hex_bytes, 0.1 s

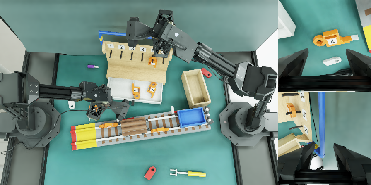R 95 693 461, 6 86 51, 9 -51 86, 34. L -182 974 277, -32 94 9, -33 -2 -94, 67. Camera 1035, 1 94 33, 100 -1 0

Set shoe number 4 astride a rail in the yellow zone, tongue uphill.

80080080080080080082C8077F07F47B77FD72700E
